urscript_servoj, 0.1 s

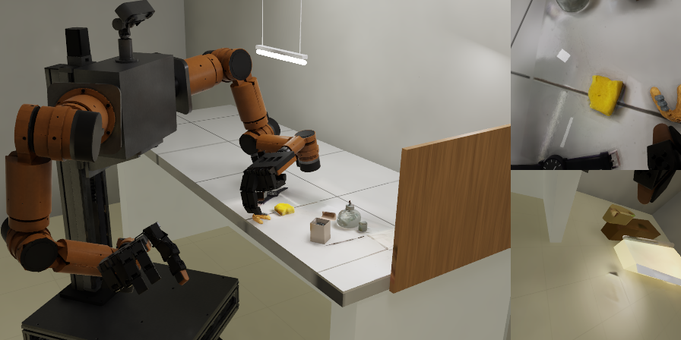R joints 85 -99 55 69 -104 -126 -44, 335 -547 119, 77 0 -64, 1 100 0, 150, tips -94 -46 167, -184 -207 116, -160 -231 111, -37 -90 42, -19 -109 34. L joints -101 -82 -98 85 -92 -90 -80, 325 134 62, 4 5 -100, 34 -94 -3, 87, tips -97 65 156, -129 156 153, -104 176 151, -37 91 43, -18 109 35. Camera 949 -1612 854, -33 88 -34, 94 35 0
servoj([1.4859, -1.7235, 0.9658, 1.2086, -1.8156, -2.1968, -0.7674]) # right
rq_move(0) # right
set_thumb([-0.094, -0.046, 0.167]) # right
set_index([-0.184, -0.207, 0.116]) # right
set_middle([-0.160, -0.231, 0.111]) # right
set_ring([-0.037, -0.090, 0.042]) # right
set_little([-0.019, -0.109, 0.034]) # right
servoj([-1.7711, -1.4358, -1.7067, 1.4829, -1.6067, -1.5628, -1.3981]) # left
rq_move(108) # left
set_thumb([-0.097, 0.065, 0.156]) # left
set_index([-0.129, 0.156, 0.153]) # left
set_middle([-0.104, 0.176, 0.151]) # left
set_ring([-0.037, 0.091, 0.043]) # left
set_little([-0.018, 0.109, 0.035]) # left

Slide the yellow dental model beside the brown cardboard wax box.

set_middle([-0.160, -0.230, 0.112]) # right
set_ring([-0.038, -0.091, 0.042]) # right
servoj([-1.7746, -1.4406, -1.7034, 1.4721, -1.6043, -1.5613, -1.3984]) # left
rq_move(109) # left
set_index([-0.128, 0.156, 0.153]) # left
set_ring([-0.037, 0.091, 0.042]) # left
set_little([-0.019, 0.109, 0.035]) # left
